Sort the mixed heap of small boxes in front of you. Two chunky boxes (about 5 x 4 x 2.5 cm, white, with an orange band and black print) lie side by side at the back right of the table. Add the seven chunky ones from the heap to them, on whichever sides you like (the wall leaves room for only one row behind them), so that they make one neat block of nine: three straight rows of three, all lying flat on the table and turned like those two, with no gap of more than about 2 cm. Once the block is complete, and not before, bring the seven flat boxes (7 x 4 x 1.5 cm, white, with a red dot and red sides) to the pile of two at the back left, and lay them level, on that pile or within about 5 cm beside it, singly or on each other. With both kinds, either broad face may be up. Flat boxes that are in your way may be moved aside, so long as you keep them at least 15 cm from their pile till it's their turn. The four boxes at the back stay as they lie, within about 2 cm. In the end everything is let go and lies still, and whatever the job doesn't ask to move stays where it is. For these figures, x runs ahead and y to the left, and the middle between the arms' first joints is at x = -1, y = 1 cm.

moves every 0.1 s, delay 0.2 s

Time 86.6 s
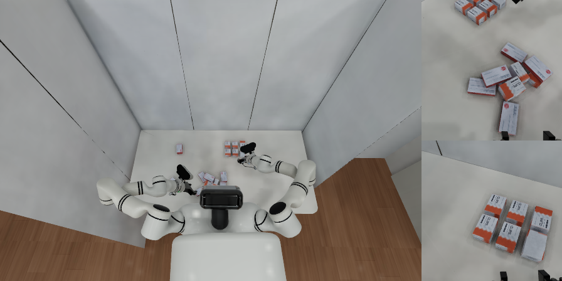C560 R547825403477585546590501544045e605728338 L473813353533591524567495426049e395727325

R500487474500490500500 L529502501498491502500
R501487475500490500500 L530504500498491502500
R499485471501487500500e517485486 L531507500497488503500
R500488477501490500500e514488488 L528504499498492503500
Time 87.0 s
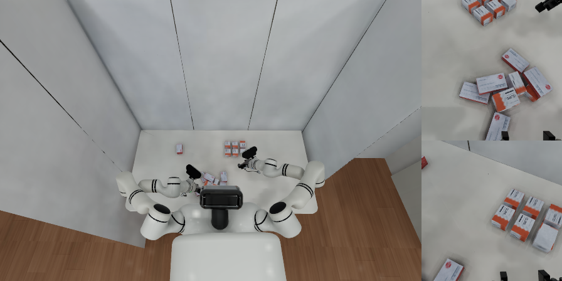C560 R545820393470585543582501557045e610723334 L482814353526593525578494438049e407738334

R500489476500490500500 L528506500498491503500e548523514
R498487471501486500500 L531510501497486504500e556525511
R499489479501490501500 L526507498497491502500
R500491482501491500500 L523507498498492502500
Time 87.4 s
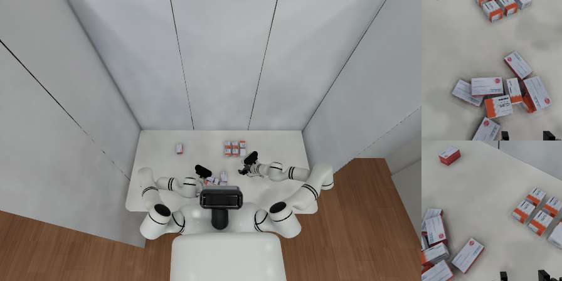C560 R543815380461585537569500572045e615716330 L495817353517595525589496454049e428748341

R499491479500489500500 L521510500497489503500
R497491479500489501500 L525509498498491502500
R500493491501495500500e505496493 L514505499499494501500
R499495492501496500500e506501492 L510505499499496501500
